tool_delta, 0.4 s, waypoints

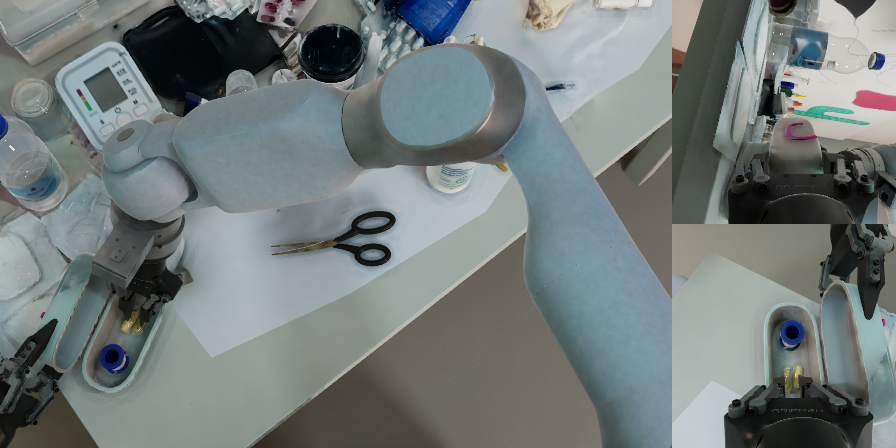R -245 1235 255, -22 92 -32, -90 -7 42, 16. L -322 1190 230, 54 -3 84, -16 -98 6, 62. Camera 1262, 0 96 29, 100 0 0

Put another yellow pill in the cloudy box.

R506500465498499505501 L500500500500500500459
